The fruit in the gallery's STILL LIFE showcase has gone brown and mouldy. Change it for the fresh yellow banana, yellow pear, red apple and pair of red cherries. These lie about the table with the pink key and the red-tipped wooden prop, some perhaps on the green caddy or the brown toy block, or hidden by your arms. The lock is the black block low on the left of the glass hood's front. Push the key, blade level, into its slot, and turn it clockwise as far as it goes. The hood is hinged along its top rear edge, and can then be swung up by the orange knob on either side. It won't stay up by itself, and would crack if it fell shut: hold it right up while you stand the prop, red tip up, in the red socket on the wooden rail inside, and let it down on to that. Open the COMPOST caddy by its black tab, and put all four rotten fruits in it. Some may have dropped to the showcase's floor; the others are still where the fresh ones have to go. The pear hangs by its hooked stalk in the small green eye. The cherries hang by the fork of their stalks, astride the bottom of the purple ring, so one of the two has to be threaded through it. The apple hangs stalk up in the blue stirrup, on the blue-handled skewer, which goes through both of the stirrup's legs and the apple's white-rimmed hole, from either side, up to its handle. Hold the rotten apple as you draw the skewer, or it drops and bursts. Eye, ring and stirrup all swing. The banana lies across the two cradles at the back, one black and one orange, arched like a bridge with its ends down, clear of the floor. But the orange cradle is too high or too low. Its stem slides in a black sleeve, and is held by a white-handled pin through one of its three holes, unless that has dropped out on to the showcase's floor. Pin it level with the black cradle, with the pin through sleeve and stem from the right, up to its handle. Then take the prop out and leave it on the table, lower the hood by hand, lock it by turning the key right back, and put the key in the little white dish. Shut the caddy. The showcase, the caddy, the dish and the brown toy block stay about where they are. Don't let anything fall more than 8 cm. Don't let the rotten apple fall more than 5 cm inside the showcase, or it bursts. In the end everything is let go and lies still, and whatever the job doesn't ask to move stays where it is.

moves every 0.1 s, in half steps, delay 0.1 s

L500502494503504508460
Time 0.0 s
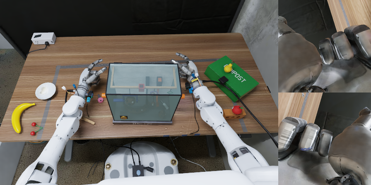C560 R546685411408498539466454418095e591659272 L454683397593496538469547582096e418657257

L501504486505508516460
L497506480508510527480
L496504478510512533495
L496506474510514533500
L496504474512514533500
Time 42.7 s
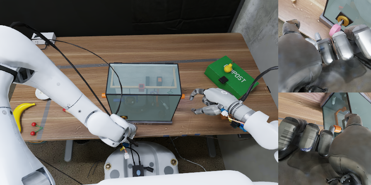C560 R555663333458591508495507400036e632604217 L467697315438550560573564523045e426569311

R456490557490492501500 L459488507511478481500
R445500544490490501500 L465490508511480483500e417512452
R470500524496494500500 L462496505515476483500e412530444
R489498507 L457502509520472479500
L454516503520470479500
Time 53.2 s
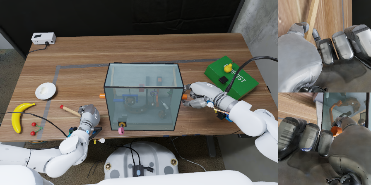C560 R543663337458591504499504400000e631617226 L430705336423551539542494591009e386606269

R494472496506498500500
R494472498506498500500
R494476500
R496482502
R496484502
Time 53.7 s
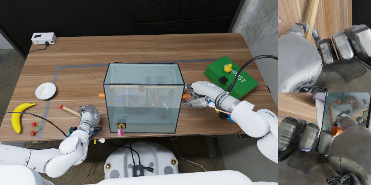C560 R543660336458591505499506400000e631617224 L430705336423551539542494591009e386606269

R494486502
R494486502
R494486502
R494486502
R494486502
R494486502
R496486502
R496486502
R494486502
R494486504
R494486504
R494482502
R496476500
R496474500506500502500
R494474500506500500500
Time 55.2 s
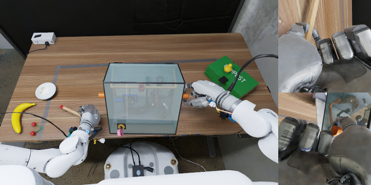C560 R543658336458591506499507400000e631617223 L430705336423551539542494591009e386606269

R494476498
R494476498506498500500
R494474500506498502500
R494474500506498502500
R496474500506498500500
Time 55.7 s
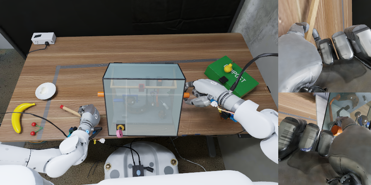C560 R543655335458590508499509400000e630617221 L430705336423551539542494591009e386606269

R496472502506498500500
R496472502
R496472502506500500500
R496472504506500500500
R494472504506500500500
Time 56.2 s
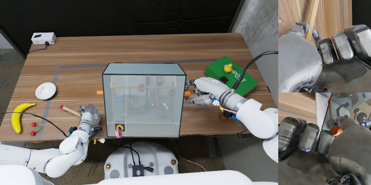C560 R543651335458590509499510400000e630617221 L430705336423551539542494591009e386606269

R496472506508498501500
R496470506508498501500
R496468506508498501500
R495468508508500501500
R495468508508500501500
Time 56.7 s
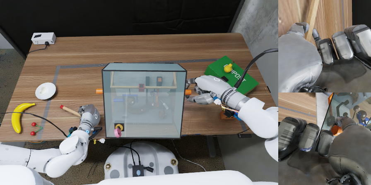C560 R543648335458590510500511401000e630618220 L430705336423551539542494591009e386606269

R495466508508500503500
R495466510508498503500
R495466510508498501500
R495466512510500501500
R495464514510500501500
